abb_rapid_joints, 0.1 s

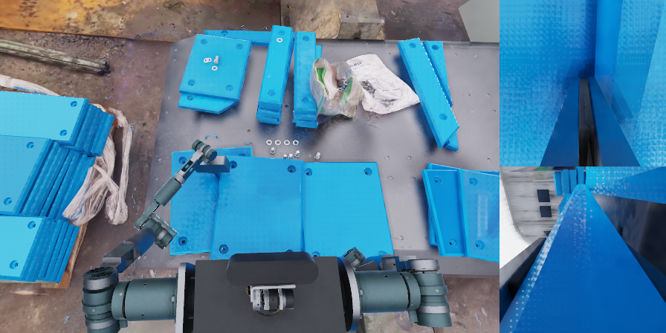R joints -88 94 -38 -64 -67 121 -150, 125 -164 70, 100 2 -5, -5 0 -100, 35. L joints -117 -94 131 -68 -26 87 -33, 505 167 55, -7 -19 -98, -10 -98 20, 0. Camera 27 42 1396, 36 -2 -93, -3 -100 1
T_ROB_R: MoveAbsJ [-88.1,93.9,-38.4,-64.2,-66.9,120.6,-150.3], vmax, fine, tool0;
T_ROB_R: g_MoveTo 35.0;
T_ROB_L: MoveAbsJ [-116.9,-93.7,131.3,-68.2,-26.0,87.3,-33.4], vmax, fine, tool0;
T_ROB_L: g_MoveTo 0.0;

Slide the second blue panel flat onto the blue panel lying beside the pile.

T_ROB_R: MoveAbsJ [-87.5,94.6,-39.5,-64.6,-67.2,121.6,-152.7], vmax, fine, tool0;
T_ROB_R: g_MoveTo 0.0;
T_ROB_L: MoveAbsJ [-117.8,-93.5,132.6,-67.2,-27.2,86.6,-33.5], vmax, fine, tool0;
